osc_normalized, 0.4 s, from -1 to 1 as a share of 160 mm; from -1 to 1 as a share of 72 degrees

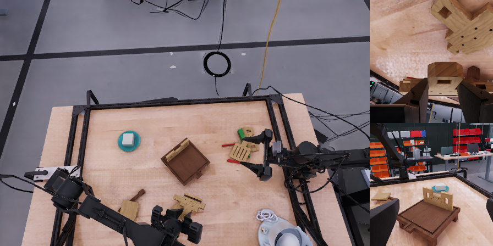R 44 -222 190, 24 97 -1, 97 -24 -5, 84. L -140 -1 96, 50 -47 -73, 43 86 -26, 28. Camera -231 -5 996, 44 -1 -90, -6 -100 -1

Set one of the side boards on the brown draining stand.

[0.000, 0.000, 0.000, 0.000, 0.000, 0.000, -0.99, 0.362, -0.095, 0.247, -0.285, 0.315, 0.435, 0.61]
